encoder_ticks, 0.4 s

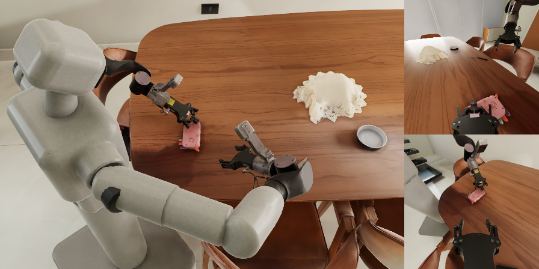R joints 95 62 -126 -82 62 -19 61, 393 -191 155, -7 82 -57, 100 8 1, 69. L joints -60 54 102 -96 -61 -5 -7, 437 58 60, 44 -76 -47, -87 -50 0, 2. Camera -85 -644 1162, 37 46 -81, 78 -62 0
3128,2749,614,1119,2756,1830,2747,69,1369,2662,3208,959,1351,1990,1966,2

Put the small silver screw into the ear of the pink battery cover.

3128,2749,614,1119,2756,1830,2747,71,1412,2650,3210,1092,1366,1797,1806,0
